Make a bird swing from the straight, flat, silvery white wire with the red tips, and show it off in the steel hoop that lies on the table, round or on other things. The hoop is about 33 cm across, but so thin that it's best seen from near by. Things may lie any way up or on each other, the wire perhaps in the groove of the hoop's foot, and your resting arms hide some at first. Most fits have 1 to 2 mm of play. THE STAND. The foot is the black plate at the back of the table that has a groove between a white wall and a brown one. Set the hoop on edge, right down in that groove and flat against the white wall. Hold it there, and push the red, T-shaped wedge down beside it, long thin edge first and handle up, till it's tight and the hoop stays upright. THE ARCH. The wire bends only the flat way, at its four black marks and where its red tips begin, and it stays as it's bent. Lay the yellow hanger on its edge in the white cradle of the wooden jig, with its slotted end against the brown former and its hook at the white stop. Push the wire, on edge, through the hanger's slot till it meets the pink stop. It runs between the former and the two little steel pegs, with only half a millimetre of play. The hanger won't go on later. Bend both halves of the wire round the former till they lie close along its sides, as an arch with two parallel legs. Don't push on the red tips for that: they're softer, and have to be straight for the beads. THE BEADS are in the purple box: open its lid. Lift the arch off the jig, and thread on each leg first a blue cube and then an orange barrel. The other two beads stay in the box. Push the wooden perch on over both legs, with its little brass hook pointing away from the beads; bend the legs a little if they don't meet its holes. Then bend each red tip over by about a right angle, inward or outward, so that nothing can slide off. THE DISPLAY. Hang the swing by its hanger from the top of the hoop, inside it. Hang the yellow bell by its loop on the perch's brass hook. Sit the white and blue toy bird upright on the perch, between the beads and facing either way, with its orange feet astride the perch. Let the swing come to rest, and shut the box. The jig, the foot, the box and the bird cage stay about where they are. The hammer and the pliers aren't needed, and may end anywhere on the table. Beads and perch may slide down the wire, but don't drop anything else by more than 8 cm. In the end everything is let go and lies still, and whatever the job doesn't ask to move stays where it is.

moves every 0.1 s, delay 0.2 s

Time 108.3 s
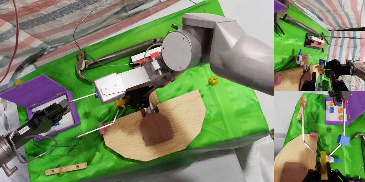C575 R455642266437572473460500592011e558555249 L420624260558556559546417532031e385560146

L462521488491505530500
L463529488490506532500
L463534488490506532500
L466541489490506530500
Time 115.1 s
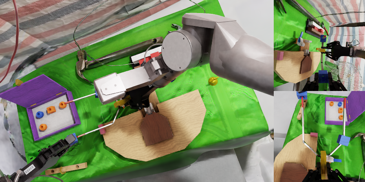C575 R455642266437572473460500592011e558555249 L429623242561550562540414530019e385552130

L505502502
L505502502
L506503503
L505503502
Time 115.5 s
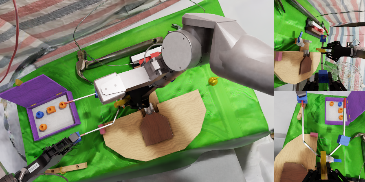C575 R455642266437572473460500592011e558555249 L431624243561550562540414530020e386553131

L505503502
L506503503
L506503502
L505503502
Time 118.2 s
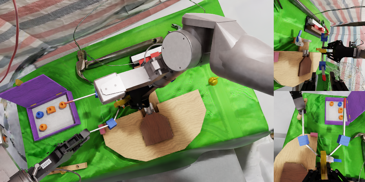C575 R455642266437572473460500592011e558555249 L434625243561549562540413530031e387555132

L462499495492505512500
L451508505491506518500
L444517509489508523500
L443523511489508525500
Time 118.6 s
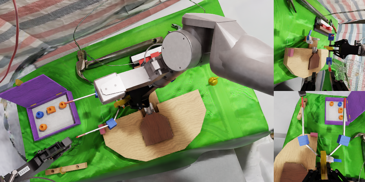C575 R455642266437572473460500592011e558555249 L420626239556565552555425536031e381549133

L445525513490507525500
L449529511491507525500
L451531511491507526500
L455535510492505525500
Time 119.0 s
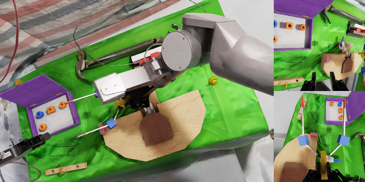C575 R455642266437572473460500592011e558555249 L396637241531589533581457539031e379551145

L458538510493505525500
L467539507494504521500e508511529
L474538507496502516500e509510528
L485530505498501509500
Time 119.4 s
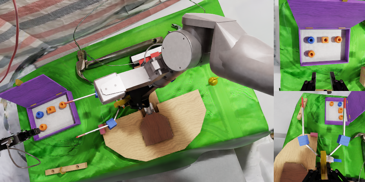C575 R455642266437572473460500592011e558555249 L380651244503597522592489536031e381557155

L496523504
L500511503
L500504501
hold
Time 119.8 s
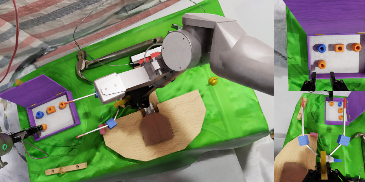C575 R455642266437572473460500592011e558555249 L375662245492598519594500535031e384560162

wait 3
L499509502
L498518504
L499521503
L499519503
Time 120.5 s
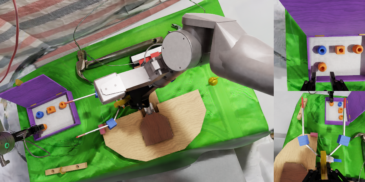C575 R455642266437572473460500592011e558555249 L374665247493598520594500535031e385561165

L499514502
L499509501
L499504501
hold
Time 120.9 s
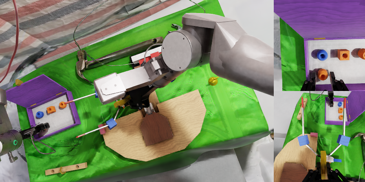C575 R455642266437572473460500592011e558555249 L374671247493598519594500535031e387562168

hold
hold
hold
L500500500499500500469
L500500500499500500469
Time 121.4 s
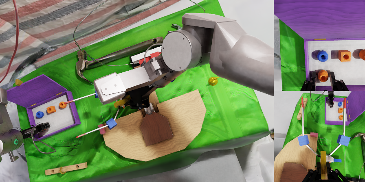C575 R455642266437572473460500592011e558555249 L374671248493598519594500535031e388562169

L500500500500500500478
L500500499500500500479
L500500499500500500479
hold
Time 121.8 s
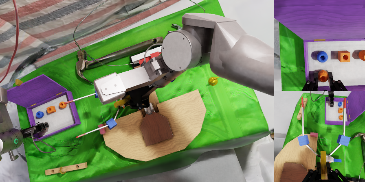C575 R455642266437572473460500592011e558555249 L374671248493598519594500535022e388562169

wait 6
L500496499
L501491498
L503479496
L505469494501500498490
L518463494504499489490
L528461493506497482490
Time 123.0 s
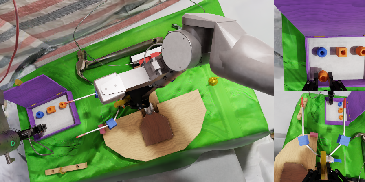C575 R455642266437572473460500592011e558555249 L375666246493598519593500536022e386561165

L534461492507497479490
L535462492508497478490
L536463491508496477490
L535463491507496477490
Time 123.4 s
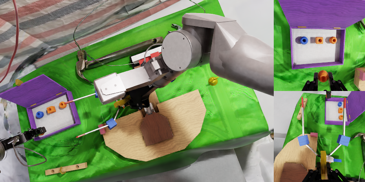C575 R455642266437572473460500592011e558555249 L390648244521593530587468538022e380554152

L535463490507496478490
L536463490508496477490
L537464489508497477490
L536465489507496477490
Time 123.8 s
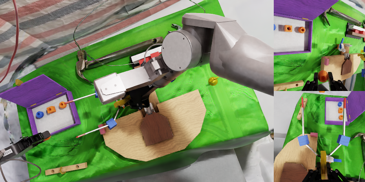C575 R455642266437572473460500592011e558555249 L405633242548576543568436537022e376547142

L532469491506497480490
L528475492505497483490
L523487497503498489490
L520499501501499495490
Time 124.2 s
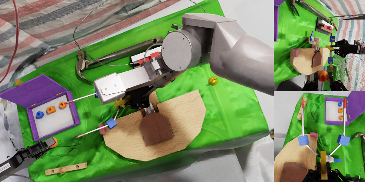C575 R455642266437572473460500592011e558555249 L419619239565554553544416531022e376543136

L518505505
L517507506
L510504505
L504501503
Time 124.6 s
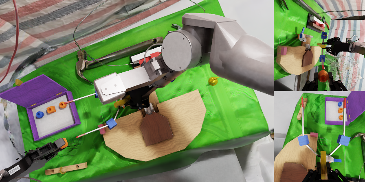C575 R455642266437572473460500592011e558555249 L425620240567551554541414531022e377544135

hold
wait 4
L502502501501501500490
L504503502
L505501501
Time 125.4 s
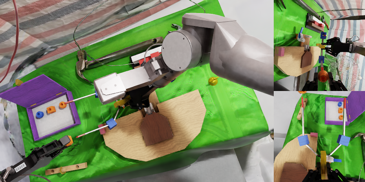C575 R455642266437572473460500592011e558555249 L427621241567551554541414531022e378547136

L505502501
L506503502
L506502502
L505502502
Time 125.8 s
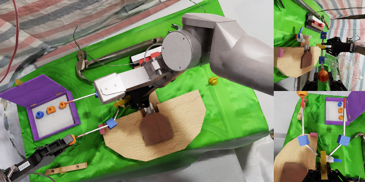C575 R455642266437572473460500592011e558555249 L428622242568551554541414530022e379548136

L505503502
L505503502
L504503502
L505503503
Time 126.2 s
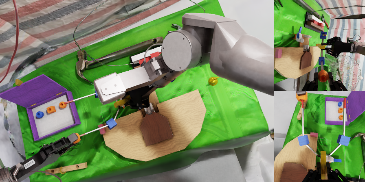C575 R455642266437572473460500592011e558555249 L430623242568551554541414530022e380550137

L504502502
L505502502
L505503502
L505503502
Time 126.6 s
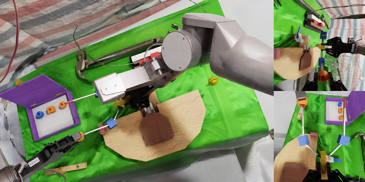C575 R455642266437572473460500592011e558555249 L432624243568550554541414530022e381552137

L505503502
L505503503
L505502502
L504503502
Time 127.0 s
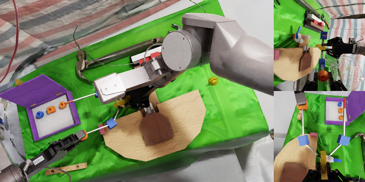C575 R455642266437572473460500592011e558555249 L434626244568551554541414530022e382554138

L505503502
L505503502
L503501501
hold
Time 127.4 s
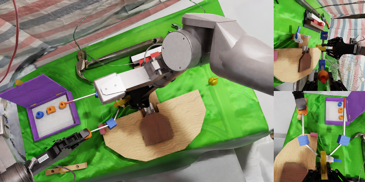C575 R455642266437572473460500592011e558555249 L436627245568551554541414530022e383555139

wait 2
L500500500500500500514
L500500500500500500511
L500500500500500500509
hold
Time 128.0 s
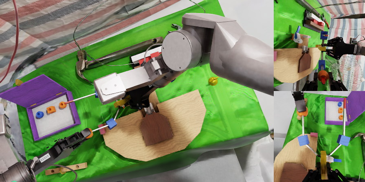C575 R455642266437572473460500592011e558555249 L436627245568550554541414530031e384555139

hold
hold
hold
hold
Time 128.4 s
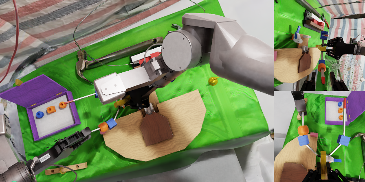C575 R455642266437572473460500592011e558555249 L436627245568550554541414530032e383555139

hold
L496497498
L493495495
L486489489
L481485484
L478493483496501507500
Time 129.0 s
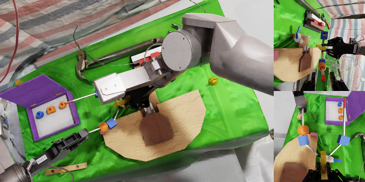C575 R455642266437572473460500592011e558555249 L434625243568550554541414530032e381552137

L479502482492502513500
L477510491490503518500
L474517499489504522500
L468525516489507526500
